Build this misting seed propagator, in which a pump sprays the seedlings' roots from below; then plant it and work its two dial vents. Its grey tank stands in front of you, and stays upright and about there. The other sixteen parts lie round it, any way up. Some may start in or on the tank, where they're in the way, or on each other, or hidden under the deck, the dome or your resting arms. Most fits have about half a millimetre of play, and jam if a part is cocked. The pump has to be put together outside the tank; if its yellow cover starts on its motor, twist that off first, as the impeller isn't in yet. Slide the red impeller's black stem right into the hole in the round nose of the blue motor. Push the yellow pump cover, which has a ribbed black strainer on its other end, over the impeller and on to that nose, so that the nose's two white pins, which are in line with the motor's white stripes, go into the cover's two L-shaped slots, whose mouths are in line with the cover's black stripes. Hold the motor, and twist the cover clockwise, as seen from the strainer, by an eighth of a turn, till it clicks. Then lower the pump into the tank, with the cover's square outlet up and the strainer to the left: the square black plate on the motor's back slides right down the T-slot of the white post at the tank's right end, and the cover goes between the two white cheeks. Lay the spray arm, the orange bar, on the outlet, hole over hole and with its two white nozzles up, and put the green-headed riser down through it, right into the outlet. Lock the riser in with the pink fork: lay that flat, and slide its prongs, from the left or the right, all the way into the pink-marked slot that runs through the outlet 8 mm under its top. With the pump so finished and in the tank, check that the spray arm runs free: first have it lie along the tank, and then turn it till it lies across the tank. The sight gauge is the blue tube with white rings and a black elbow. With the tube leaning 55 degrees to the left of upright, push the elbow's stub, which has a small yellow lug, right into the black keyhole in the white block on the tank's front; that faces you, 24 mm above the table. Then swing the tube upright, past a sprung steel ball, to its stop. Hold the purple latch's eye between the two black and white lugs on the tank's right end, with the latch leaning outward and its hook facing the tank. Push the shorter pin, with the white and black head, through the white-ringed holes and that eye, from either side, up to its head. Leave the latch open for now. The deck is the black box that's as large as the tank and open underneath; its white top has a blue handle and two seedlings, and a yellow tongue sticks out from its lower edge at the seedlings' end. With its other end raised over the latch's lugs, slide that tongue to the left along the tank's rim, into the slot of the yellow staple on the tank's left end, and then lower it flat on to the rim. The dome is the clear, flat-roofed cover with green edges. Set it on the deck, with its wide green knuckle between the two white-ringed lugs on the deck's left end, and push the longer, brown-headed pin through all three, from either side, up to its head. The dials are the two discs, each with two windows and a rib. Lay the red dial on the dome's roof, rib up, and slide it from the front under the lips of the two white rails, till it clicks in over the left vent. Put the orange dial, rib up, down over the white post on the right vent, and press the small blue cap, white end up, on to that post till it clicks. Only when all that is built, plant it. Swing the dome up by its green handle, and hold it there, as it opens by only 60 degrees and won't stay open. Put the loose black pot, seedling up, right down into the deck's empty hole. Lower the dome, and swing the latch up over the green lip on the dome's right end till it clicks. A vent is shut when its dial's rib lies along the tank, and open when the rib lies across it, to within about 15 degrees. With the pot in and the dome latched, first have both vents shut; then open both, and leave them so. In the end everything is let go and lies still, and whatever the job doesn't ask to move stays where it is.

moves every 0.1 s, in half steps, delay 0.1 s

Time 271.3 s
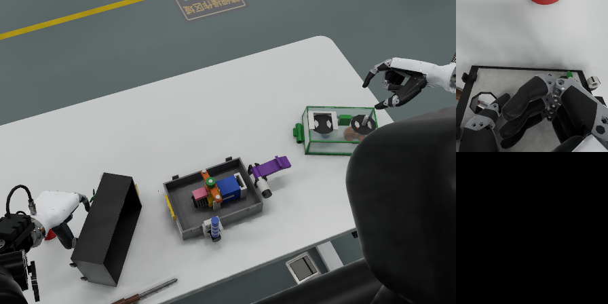C556 R576679409407528477476500597053e641625334 L424721354551586501506495600059e432632284

L510510501e496510492
L510510501e495510490
L504510495497500501460
L501506498499500502460
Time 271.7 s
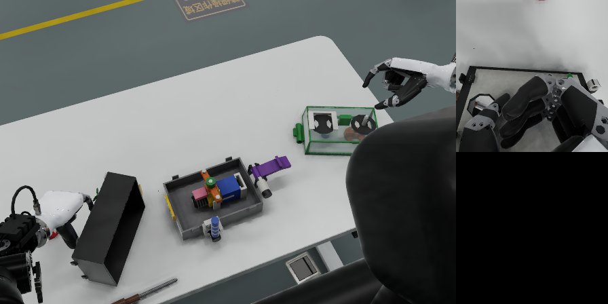C556 R576679409407528477476500597053e641625334 L425723355550586501506495600051e432633284

L502500501500500500461
L502500501500500500465
L502500501500500500465
L502500501500500500465
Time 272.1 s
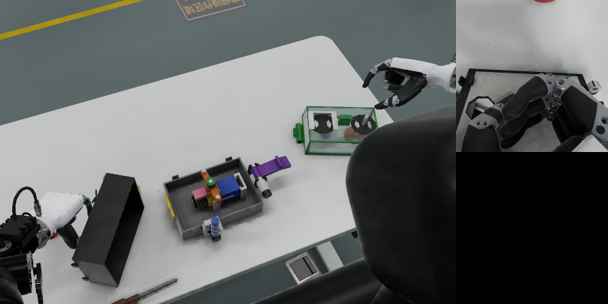C556 R576679409407528477476500597053e641625334 L425723355550587501506495600040e432631283

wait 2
L506490496502496501490
L512480489504492501490
L506474483504482501490
L497470482506474500490
L494472479505468497490
